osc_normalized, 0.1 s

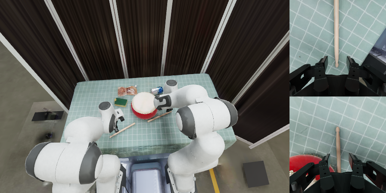R 444 -201 121, 0 1 -100, -94 -35 0, 42. L 301 209 120, -1 0 -100, -89 -46 1, 42. Camera -130 -13 1152, 56 -2 -83, -6 -100 -2

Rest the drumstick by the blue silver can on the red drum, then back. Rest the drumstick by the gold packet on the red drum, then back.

[0.000, 0.002, -0.017, 0.000, 0.000, 0.000, 0.01, -0.001, 0.001, -0.020, 0.000, 0.000, 0.000, 0.00]
